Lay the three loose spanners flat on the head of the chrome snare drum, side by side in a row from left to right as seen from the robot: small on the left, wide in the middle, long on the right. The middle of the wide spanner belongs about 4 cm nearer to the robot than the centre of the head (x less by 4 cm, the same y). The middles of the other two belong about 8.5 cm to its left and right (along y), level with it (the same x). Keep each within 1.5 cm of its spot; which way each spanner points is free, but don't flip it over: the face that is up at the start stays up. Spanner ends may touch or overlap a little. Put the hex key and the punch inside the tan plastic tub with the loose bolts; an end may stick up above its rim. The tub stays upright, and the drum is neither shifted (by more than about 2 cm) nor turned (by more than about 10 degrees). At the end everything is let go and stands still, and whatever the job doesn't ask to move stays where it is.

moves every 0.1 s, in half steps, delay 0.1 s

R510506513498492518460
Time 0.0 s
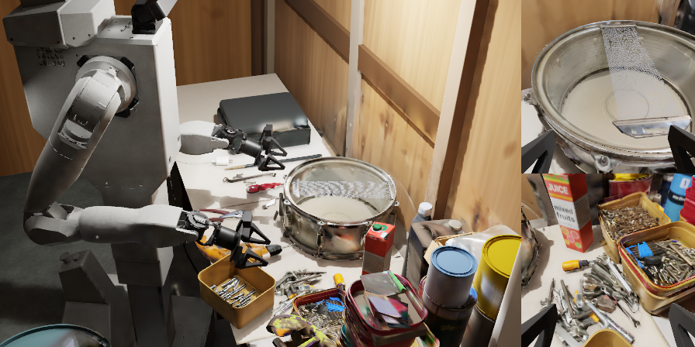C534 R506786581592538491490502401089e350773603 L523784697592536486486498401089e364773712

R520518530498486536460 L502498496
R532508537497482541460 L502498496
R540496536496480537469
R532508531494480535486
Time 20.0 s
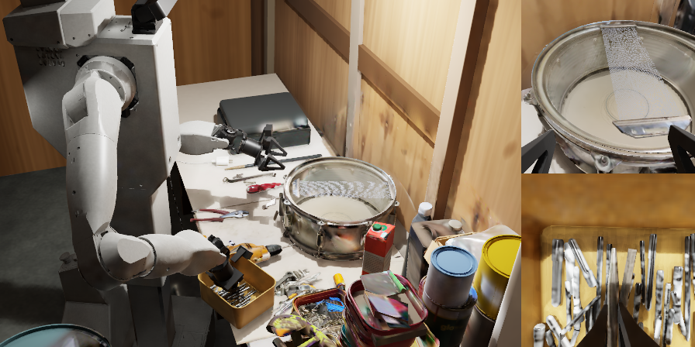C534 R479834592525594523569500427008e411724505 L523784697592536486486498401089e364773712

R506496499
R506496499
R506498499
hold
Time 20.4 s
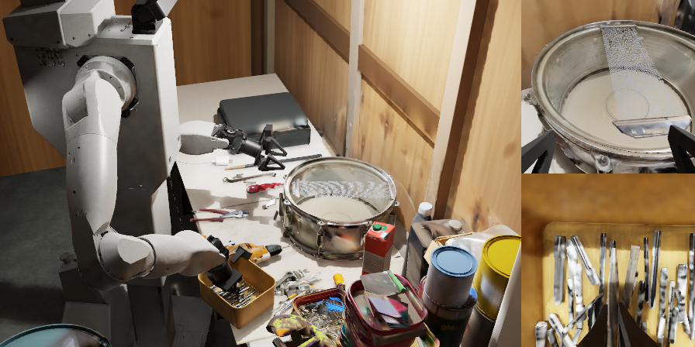C534 R479834592525594523569500427008e411724505 L523784697592536486486498401089e364773712

hold
hold
hold
R502498500500500500532
R506494499500500500532
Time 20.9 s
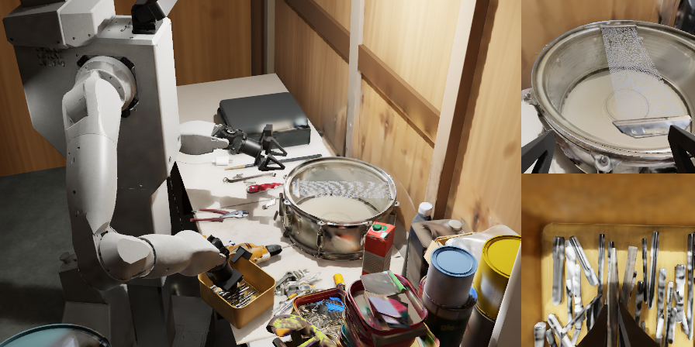C534 R479834592525594523569500427011e411724505 L523784697592536486486498401089e364773712

R506484501500500500525
R506474501500500500506
R504452500
R504434500
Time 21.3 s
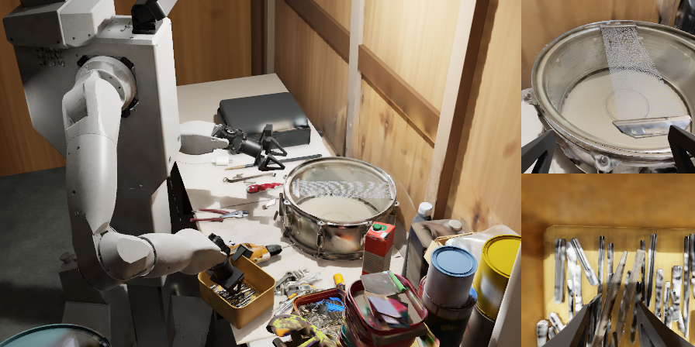C534 R479830592524594523569501428038e411723504 L523784697592536486486498401089e364773712

R512422499
R518418502498500502500
R554426518495496505500
R591436534493494505500
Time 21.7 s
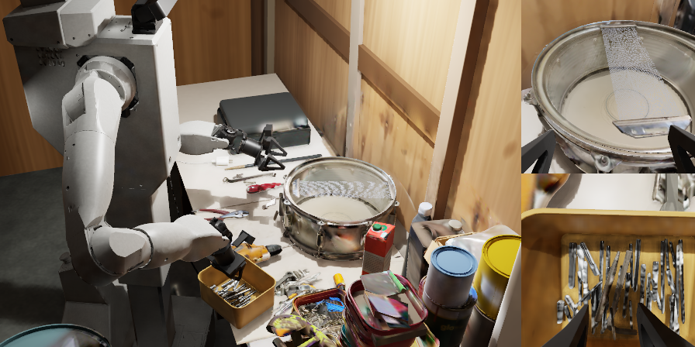C534 R482817592521595522569501428038e412719503 L523784697592536486486498401089e364773712

R614460549494494503500
R615484551495494505500
R595512537495494507500e614502543
R586526530495494507500e610494544
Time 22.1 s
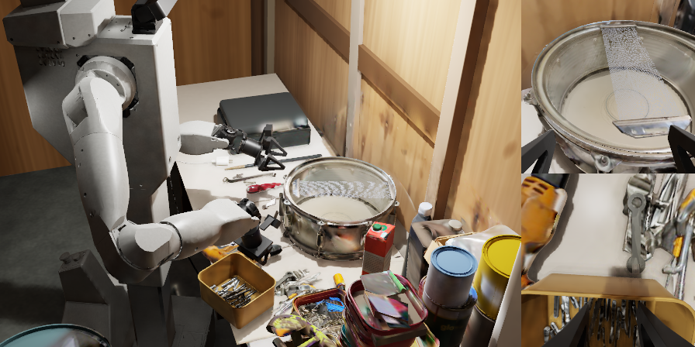C534 R500811600517597518572500430038e428723509 L523784697592536486486498401089e364773712

R586532516492496503500e593496541
R582534511494498501500e577504541
R554532518
R529534511498498500500
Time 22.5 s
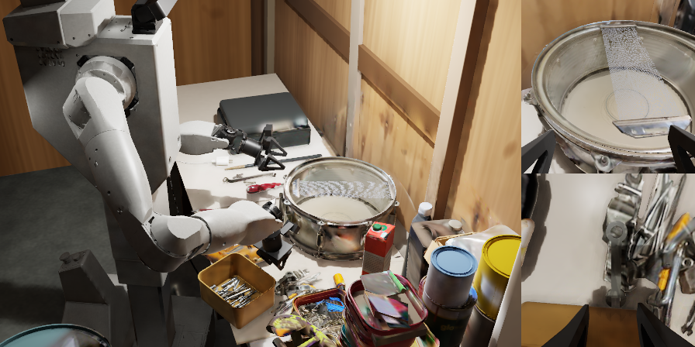C534 R514818602514598515573500431038e443723516 L523784697592536486486498401089e364773712

R506542501
R504540498
R502530500
R500526498
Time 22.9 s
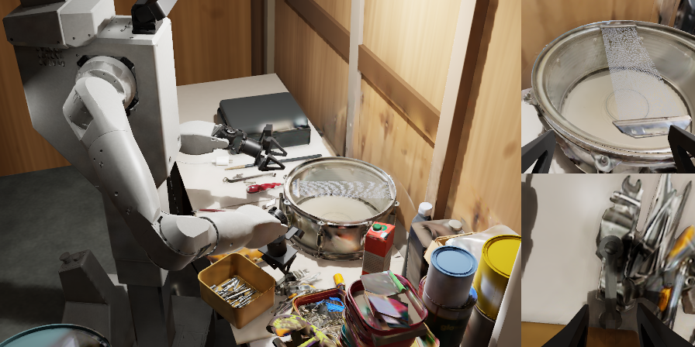C534 R516825603513598514573500432038e446726519 L523784697592536486486498401089e364773712

R496524502
R496522502
R498518500
R498516500
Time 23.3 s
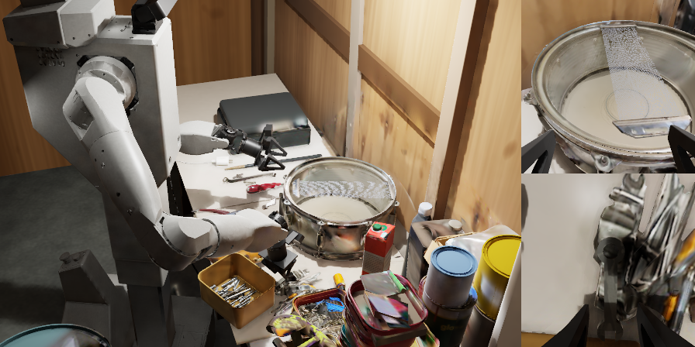C534 R516829603513598514573500432038e446727520 L523784697592536486486498401089e364773712

R498510500
R498504500
hold
hold
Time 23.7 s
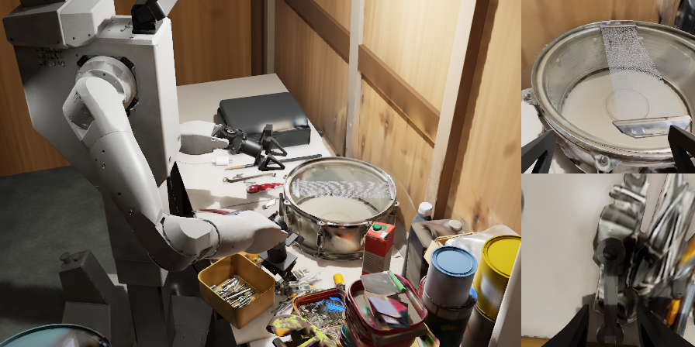C534 R516830603513598514573500432038e447728521 L523784697592536486486498401089e364773712

hold
R498508500
R500514500
R498518500
R498520500
R498518500
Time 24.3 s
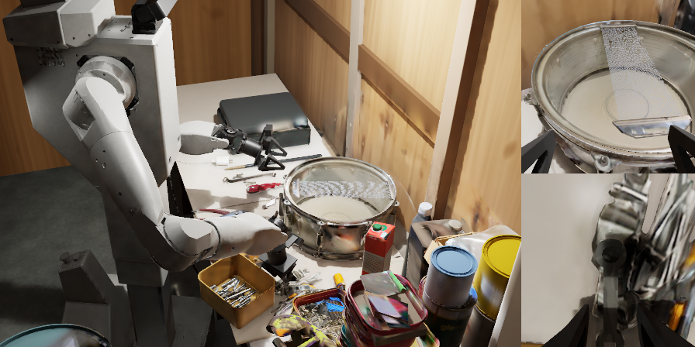C534 R516833603513598514573500432038e447729522 L523784697592536486486498401089e364773712

R498514500
R498510500e490514503
R498510500e488514503
R494510499
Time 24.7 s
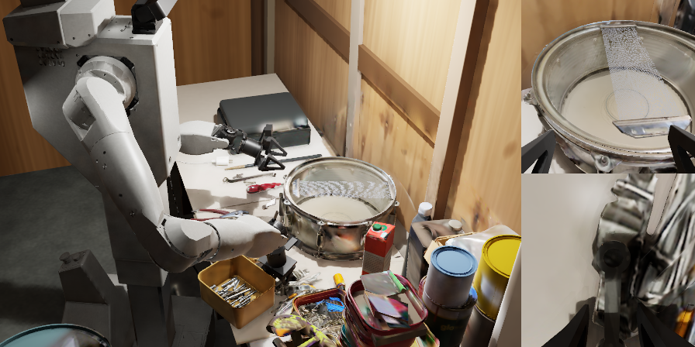C534 R516835603514598515573500432038e446730522 L523784697592536486486498401089e364773712

R494506499
hold
hold
hold
R500500500500500500462
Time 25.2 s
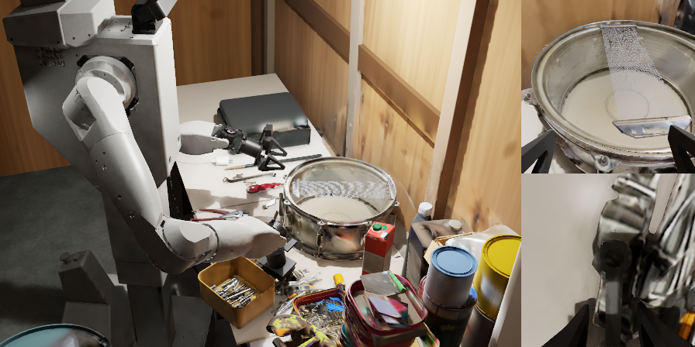C534 R516836603513598514573500432038e446731523 L523784697592536486486498401089e364773712

R500500500500500500462
R500500500500500500475
R500500500500500500475
R500500500500500500475
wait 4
R506484499
R510470501
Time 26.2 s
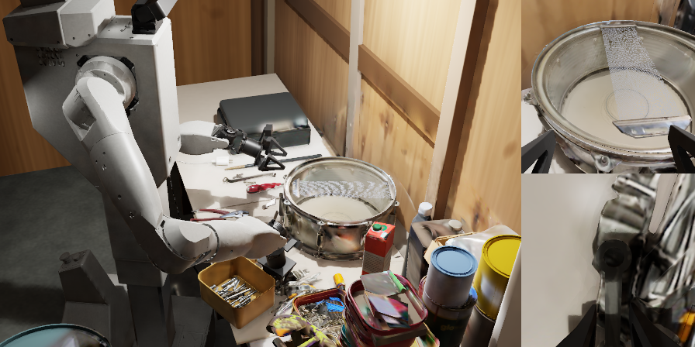C534 R516836603513598514573500432026e446731522 L523784697592536486486498401089e364773712

R508448501
R511428505502504498490
R518400516502508498490
R521384528502508498490
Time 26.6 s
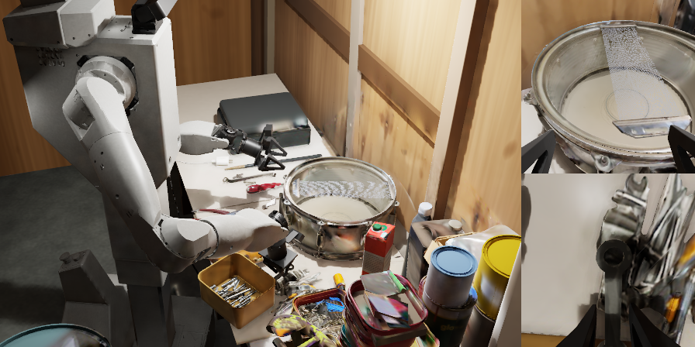C534 R516826604513598513572500431026e446728521 L523784697592536486486498401089e364773712

R535380554504508498490
R553374572502510496490e583422519
R563376595502512496490e595436541
R568380615502512496490e601448559
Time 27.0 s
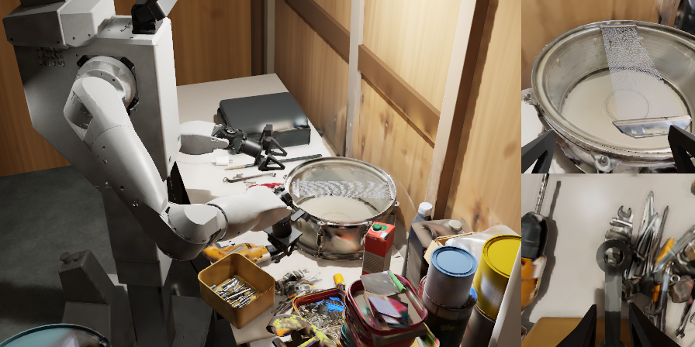C534 R521809610513598512567501425026e455718521 L523784697592536486486498401089e364773712

R571396629504510496490e598468577
R567420629504508496490
R560448620502510496490
R554466617502510500490
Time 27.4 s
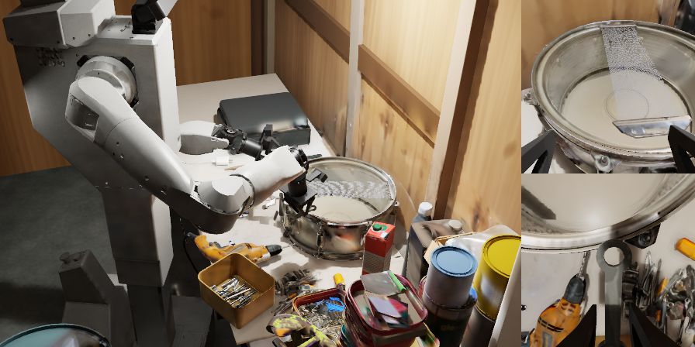C534 R534790634517598513560500420026e472712535 L523784697592536486486498401089e364773712

R558470620502510500490e577476606
R565472623502512498490e576470614
R571470625502510496490e568474621
R569480627502510496490e557488628
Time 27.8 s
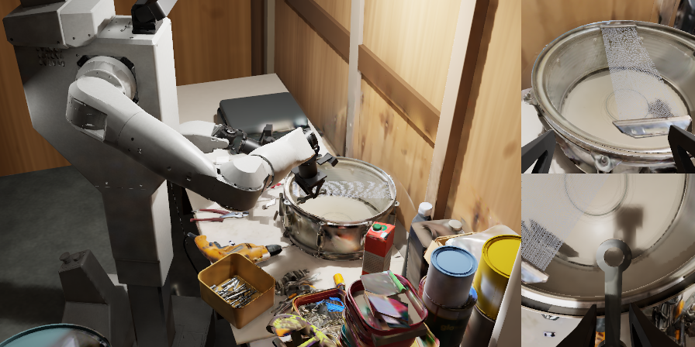C534 R544787653517598512554501416026e485711554 L523784697592536486486498401089e364773712

R558496616500508498490e544500622
R550506605500506500490e533508615
R538514588e521514596
R528520569502504500490
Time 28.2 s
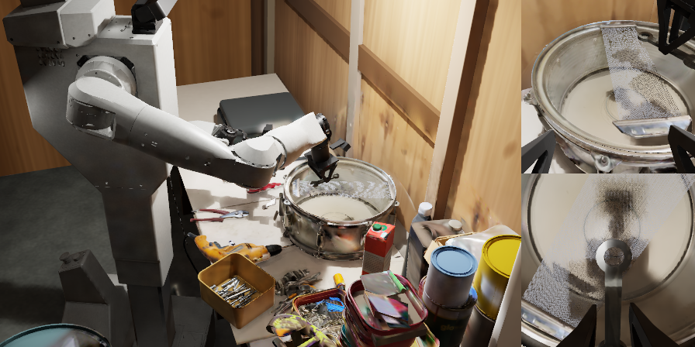C534 R556786672519598511549500413026e492711573 L523784697592536486486498401089e364773712

R515528545
R511534525
R509534509
R504532502
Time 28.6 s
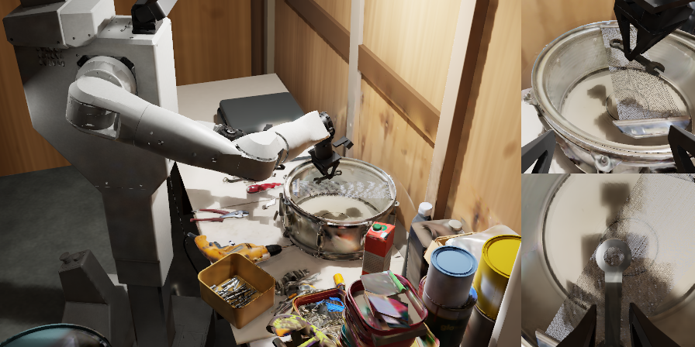C534 R559791681519598512549501413026e493714584 L523784697592536486486498401089e364773712

R500528500
R502524498
R502518500e493522505
R500514502e493522507
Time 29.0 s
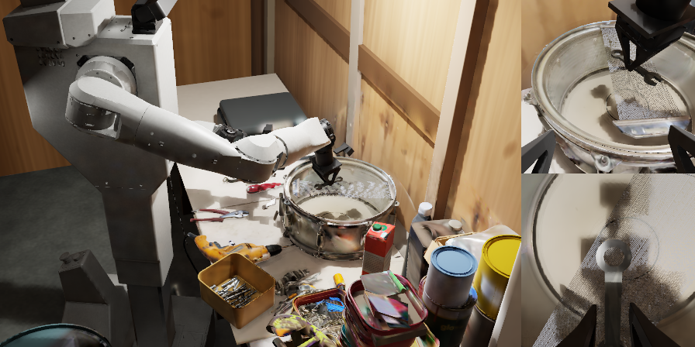C534 R559797680519598511548501412026e493716586 L523784697592536486486498401089e364773712

R496512502
R496506500
hold
hold
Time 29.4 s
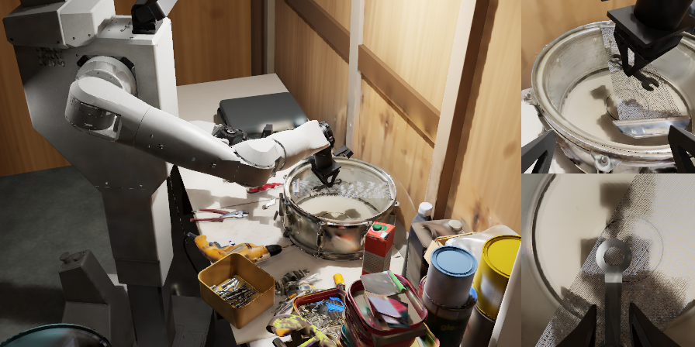C534 R559799681518598512548501412026e491719586 L523784697592536486486498401089e364773712

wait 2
R504496500500502500514
R508494501500502500510
R508484501500500500509
R506470501
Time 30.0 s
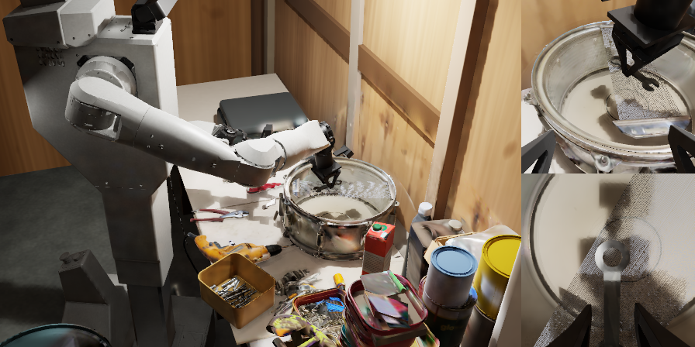C534 R559799680519598511548501412035e492719586 L523784697592536486486498401089e364773712

R501454492
R494446483498502498500
R475456439
R462466400496504496500
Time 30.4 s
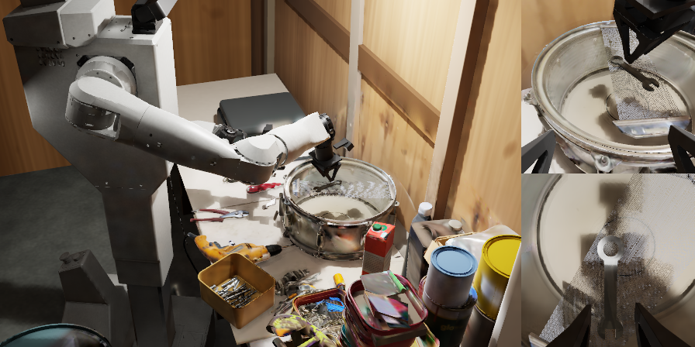C534 R558790679519598510548500412035e492715582 L523784697592536486486498401089e364773712

R458484364494506497500e477470368
R462498345489508495500e468470365
R466510345489508491500e459478372
R472514346490508487500e449490377
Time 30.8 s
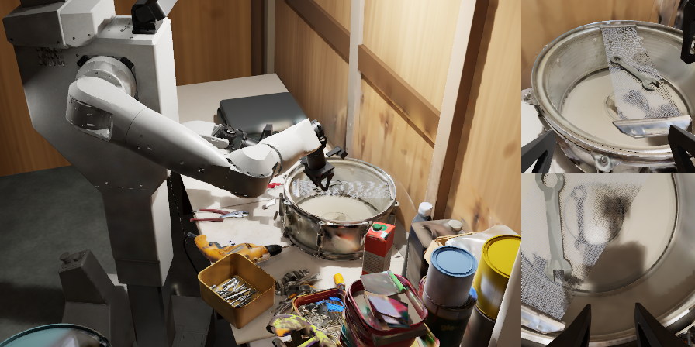C534 R550788654523597504545493411035e487711560 L523784697592536486486498401089e364773712

R477524350488508487500e443500388
R480534347486510487500e438508398
R487546351485510490500
R490554360483510494500
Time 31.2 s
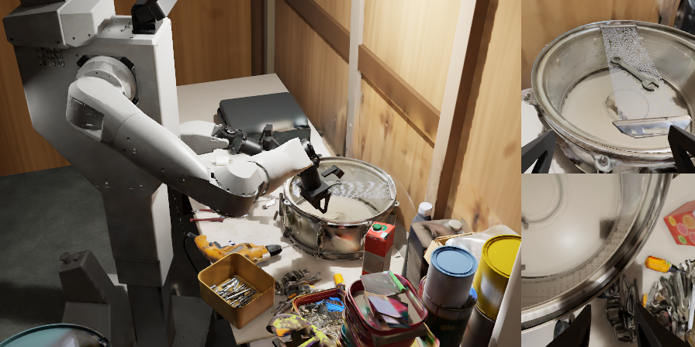C534 R548791630532595496540482410035e479711543 L523784697592536486486498401089e364773712

R499556369482512498500
R508554380482512500500e460530466
R519558387482512500500e466538482
R517570385480514504500
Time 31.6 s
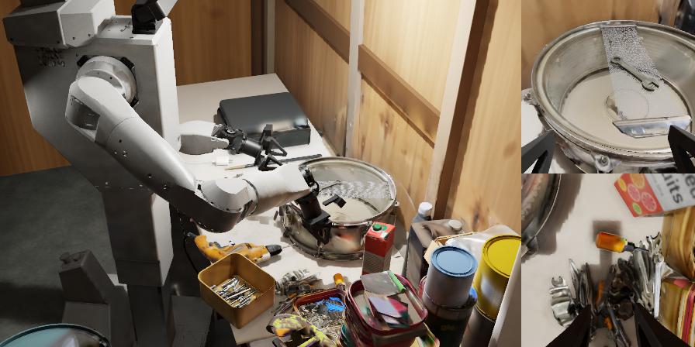C534 R549801606534592482533470411035e471713534 L523784697592536486486498401089e364773712

R514572398483512506500
R519562419486508504500
R523550437490506501500e487534510
R521544451492506499500e487540512
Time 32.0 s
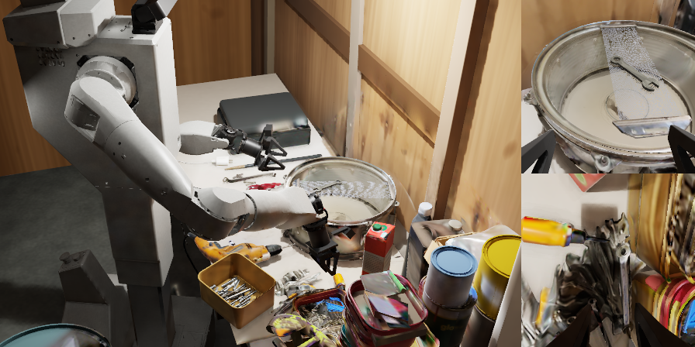C534 R554814585530590468527460413035e468719534 L523784697592536486486498401089e364773712

R510548465496504500500
R503552471496502502500
R506542479
R508532485e492532515
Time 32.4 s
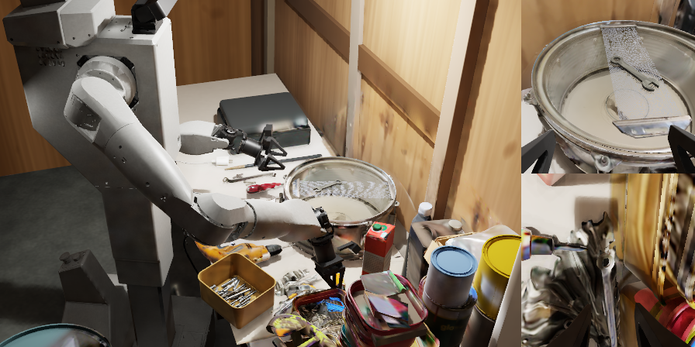C534 R556822579530589465526457413035e467724536 L523784697592536486486498401089e364773712

R505528493e487534514
R495534493
R487536495
R494528497
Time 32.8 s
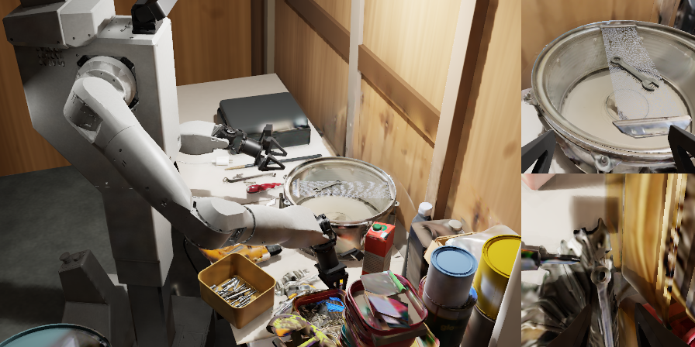C534 R558827577530589465525457413035e466728538 L523784697592536486486498401089e364773712

R500518498
R502514498e493518509
R500508498e493516507
R494510499
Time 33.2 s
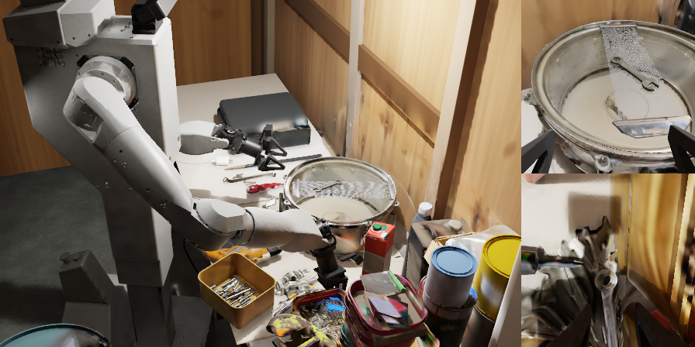C534 R559829577531588465525457413035e465730539 L523784697592536486486498401089e364773712

R492508499
R496506498
R498504498
R498504500
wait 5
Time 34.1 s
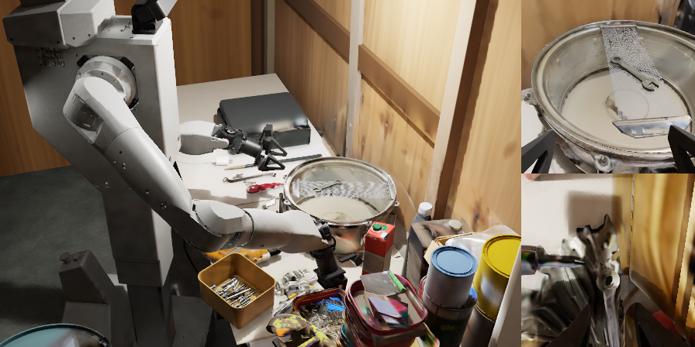C534 R558830577530589465525457413035e465731539 L523784697592536486486498401089e364773712

R500504498498502500494
R500510496498500500494
R500514496
R499516494
R501514492
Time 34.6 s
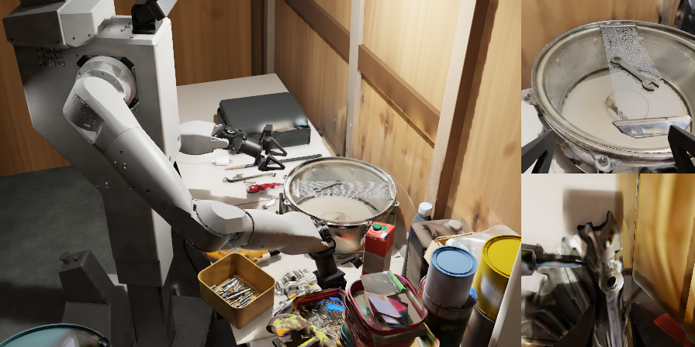C534 R557833576529589464526457414029e465732540 L523784697592536486486498401089e364773712

R501512494
R502508498e490514503
R502506498e490514503
R498506498
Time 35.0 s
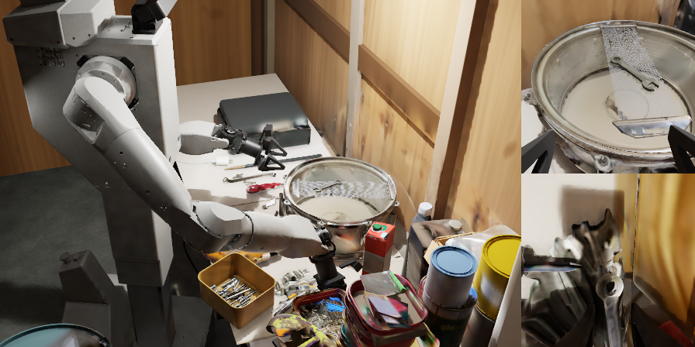C534 R558835575530588464525456414029e464733541 L523784697592536486486498401089e364773712

R498504498
hold
hold
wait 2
R502500500500500500472
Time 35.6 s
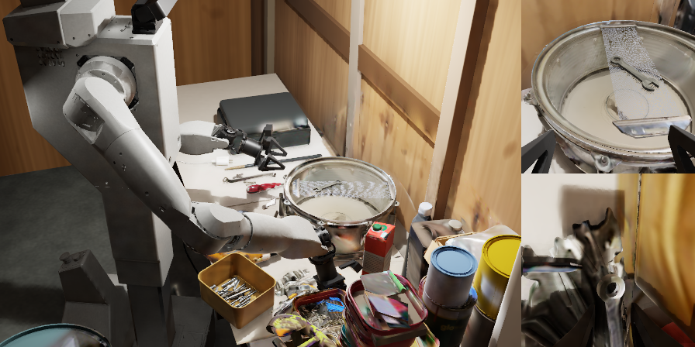C534 R558835575530588464525457414029e463734541 L523784697592536486486498401089e364773712

R500500500500500500472
R500500502502500500482
R500500502500500500482
R500500500500502500482
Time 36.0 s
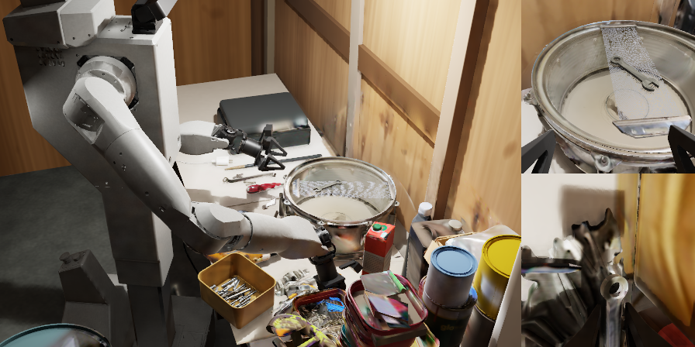C534 R558835575530588464525457414019e463734541 L523784697592536486486498401089e364773712

hold
hold
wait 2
R503486506
R507474509
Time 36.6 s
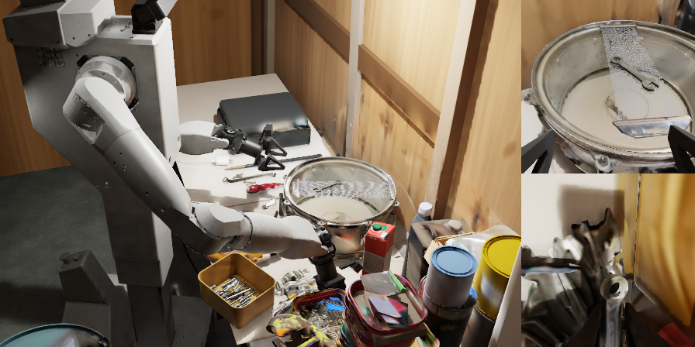C534 R558835575530588464525456414019e463734541 L523784697592536486486498401089e364773712

R506452513504496500490
R499438524508492499490
R498410536513488494490
R499392540515486490490
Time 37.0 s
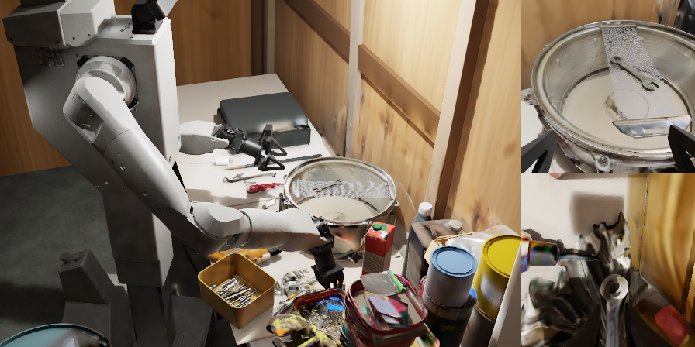C534 R556825581531590470529461413019e463730537 L523784697592536486486498401089e364773712

R496386555515486492490
R496390567513488494490
R499402581512490497490
R498414601512490501490e542454511
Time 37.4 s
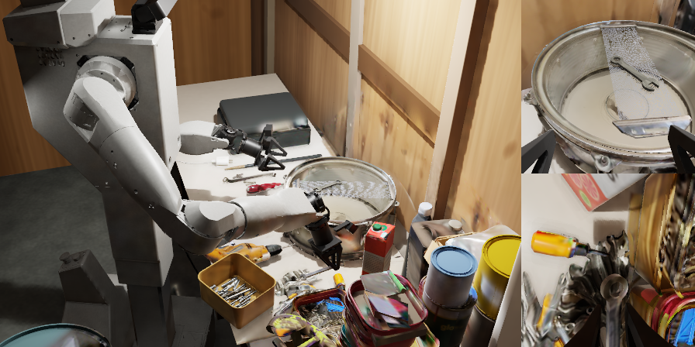C534 R555807591536591480534468412019e462724531 L523784697592536486486498401089e364773712

R501432615509490505490e558456534
R511434626507492505490e567462553
R520442639506492503490
R518462639507492505490
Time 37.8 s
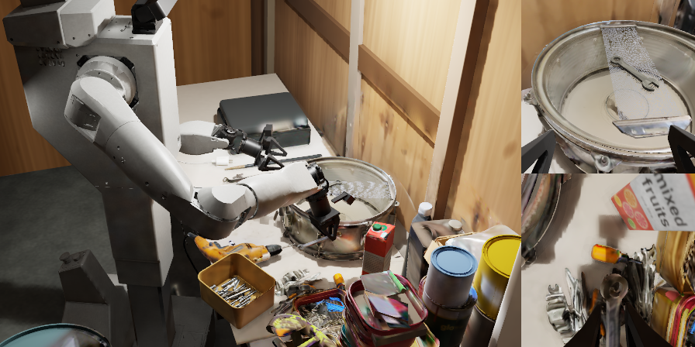C534 R555796612533594488539475412019e471718538 L523784697592536486486498401089e364773712

R516482635505494507490
R513492631505494505490e563478595
R515490625504494504490e561468592
R520476619504494502490
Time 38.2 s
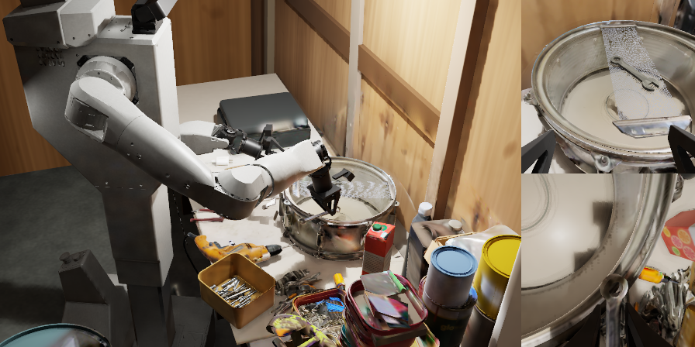C534 R556794638527596492544480412019e482717554 L523784697592536486486498401089e364773712

R526466602
R518478586
R506490572502498500490e531466559
R509492559e526466551
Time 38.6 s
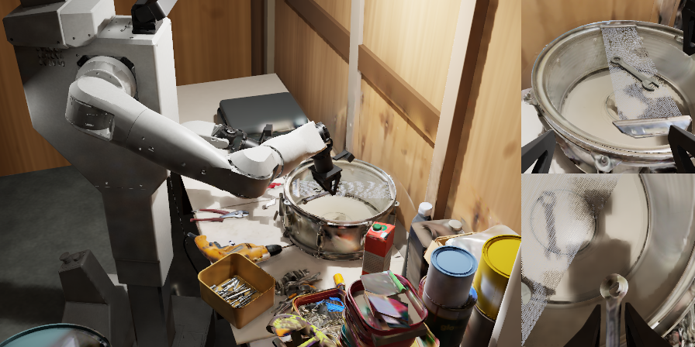C534 R559791658527596495546483413019e490714569 L523784697592536486486498401089e364773712

R513494543
R516504530502500498490
R506520513
R502528502
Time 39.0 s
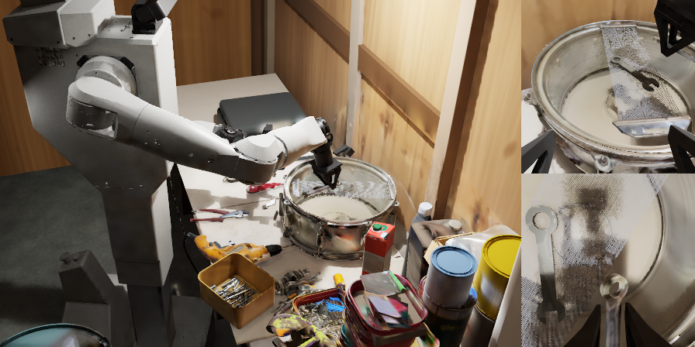C534 R560791666527596496547484413019e493711577 L523784697592536486486498401089e364773712

R502526498
R502522498
R502516500
R502514502
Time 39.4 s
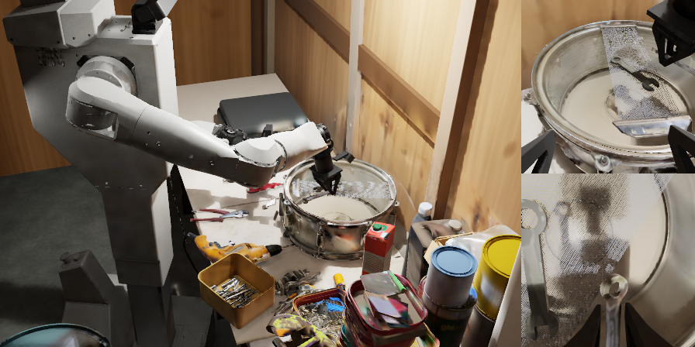C534 R560796665526596496546483413019e492714578 L523784697592536486486498401089e364773712

R502508502
hold
hold
hold
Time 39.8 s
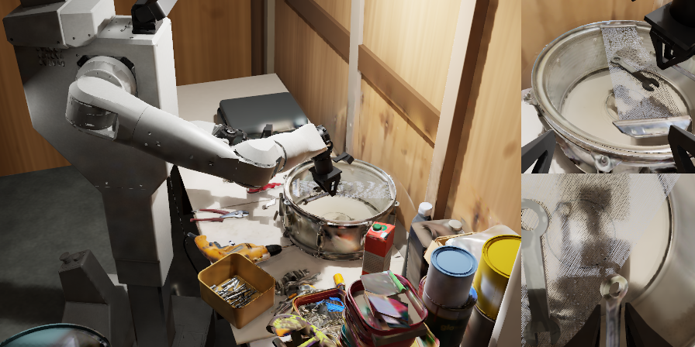C534 R560798665527596496546484413019e492715578 L523784697592536486486498401089e364773712

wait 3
R504496500500500500514
R506494499500500500514
R506484501500500500512
R504474502
R501458494
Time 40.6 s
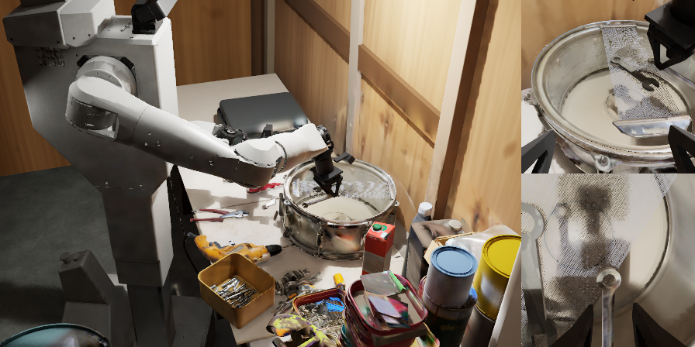C534 R561797665527596495546483413031e492714578 L523784697592536486486498401089e364773712

R500446484
R487454443
R482468399
R476494364
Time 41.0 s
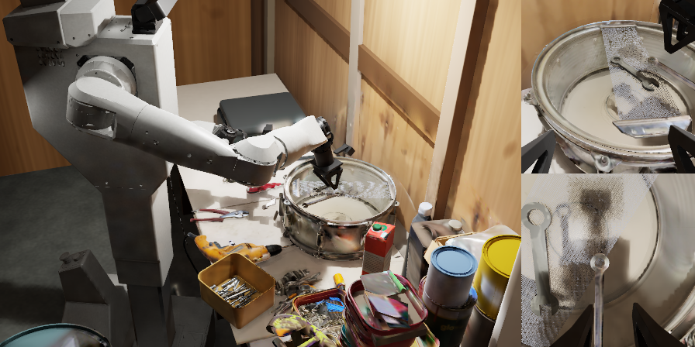C534 R559788661528596497547484413031e492710571 L523784697592536486486498401089e364773712

R473512352498502502500
R467528353
R460536360498498502500
R458544362
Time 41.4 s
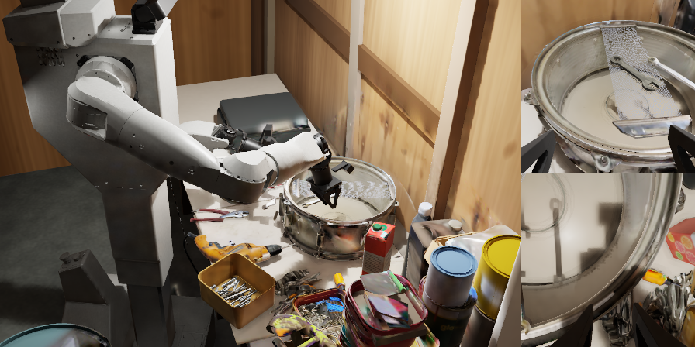C534 R555790632528596496547483413031e482708547 L523784697592536486486498401089e364773712

R456554364498500504500
R458562368
R461564374e421538427
R463566386498500504500e420548437
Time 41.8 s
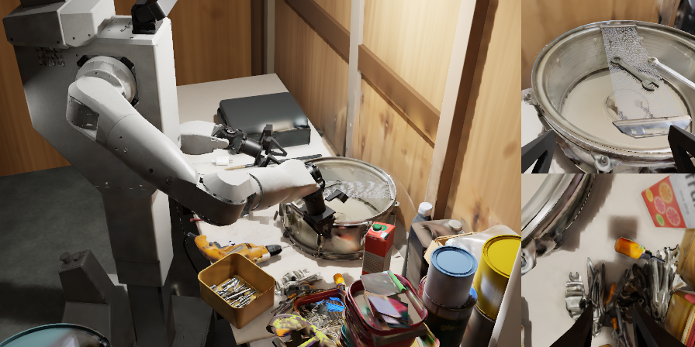C534 R549799610527596495548483414031e472709533 L523784697592536486486498401089e364773712

R455578390
R455582405499502506500
R467570421
R485554439e458536483
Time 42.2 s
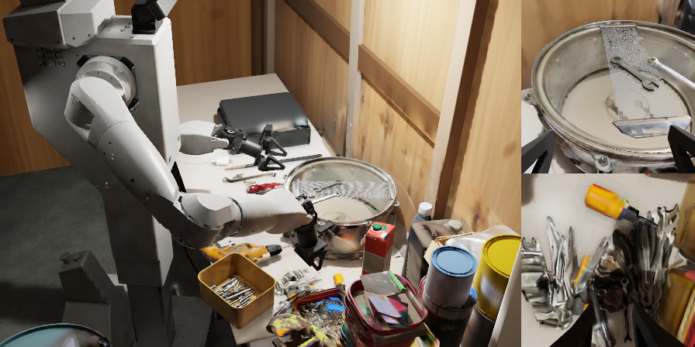C534 R540814591524597495549484414031e459715523 L523784697592536486486498401089e364773712

R490546453e460540488
R486550463
R472560467
R481548478
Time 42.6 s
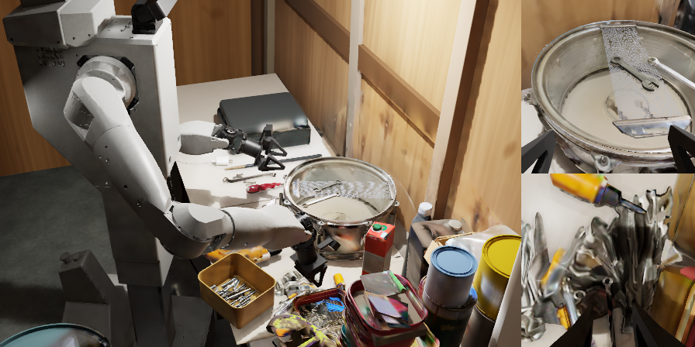C534 R538824583524597496549484414031e454721522 L523784697592536486486498401089e364773712

R496534484e485528506
R503526494e487530510
R498528496
R486534500
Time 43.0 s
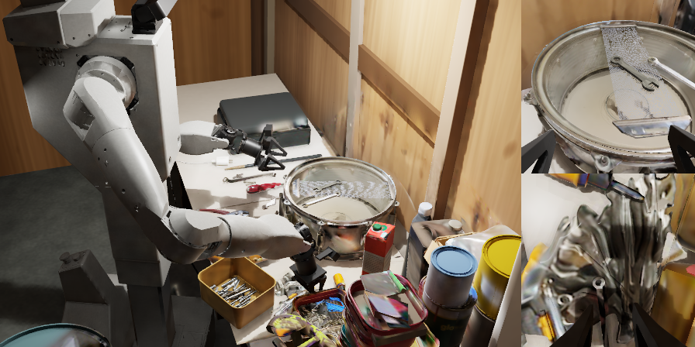C534 R540829580526596495548483414031e452724522 L523784697592536486486498401089e364773712

R490526503
R500516502
R502514500
R502508500e495514505
